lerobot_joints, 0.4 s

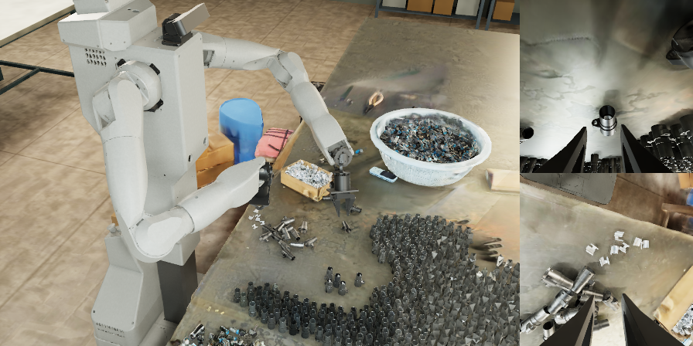R joints -38 -42 68 117 35 39 73, 364 0 122, -14 34 -93, -24 90 36, 26. L joints 67 44 -98 -82 -126 -36 -22, 635 146 47, 20 -37 -91, 88 48 0, 32. Camera 899 -1446 1310, -29 77 -56, 94 35 0
{"right_j1.pos": -37.8, "right_j2.pos": -42.4, "right_j3.pos": 67.8, "right_j4.pos": 117.1, "right_j5.pos": 35.1, "right_j6.pos": 39.4, "right_j7.pos": 73.2, "right_grip.pos": 29, "left_j1.pos": 67.2, "left_j2.pos": 44.5, "left_j3.pos": -98.0, "left_j4.pos": -81.8, "left_j5.pos": -126.2, "left_j6.pos": -35.5, "left_j7.pos": -22.0, "left_grip.pos": 35}

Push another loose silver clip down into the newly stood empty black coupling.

{"right_j1.pos": -42.4, "right_j2.pos": -36.9, "right_j3.pos": 76.8, "right_j4.pos": 119.7, "right_j5.pos": 44.5, "right_j6.pos": 38.6, "right_j7.pos": 84.1, "right_grip.pos": 29, "left_j1.pos": 67.2, "left_j2.pos": 44.5, "left_j3.pos": -98.0, "left_j4.pos": -81.8, "left_j5.pos": -126.2, "left_j6.pos": -35.5, "left_j7.pos": -22.0, "left_grip.pos": 35}
